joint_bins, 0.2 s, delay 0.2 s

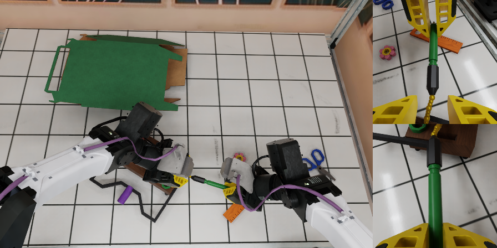R joints 18 64 31 -31 -36 -47, 200 -151 88, 18 66 -73, 95 -32 -5, 11. L joints -39 103 64 -20 47 57, 233 -43 110, -20 -78 -59, -95 31 -8, 28. Camera 1 -4 859, 44 -5 -90, -3 -100 5

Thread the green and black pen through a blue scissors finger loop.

128 128 128 128 128 128 0 124 134 129 135 128 125 77
